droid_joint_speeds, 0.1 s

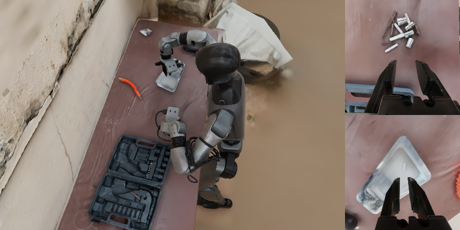R joints -74 -70 74 42 7 -45 74, 271 -268 76, -10 15 -98, 85 53 -1, 13. L joints -46 51 -45 -41 -14 70 -52, 189 38 56, -2 -50 -87, -100 2 1, 35. Camera 73 674 1119, 10 -55 -83, -98 -19 1

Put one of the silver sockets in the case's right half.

[-0.01, -0.04, -0.01, -0.12, 0.01, 0.06, -0.04, 0.85, -0.11, -0.04, -0.16, 0.13, 0.05, -0.24, -0.13, 0.56]
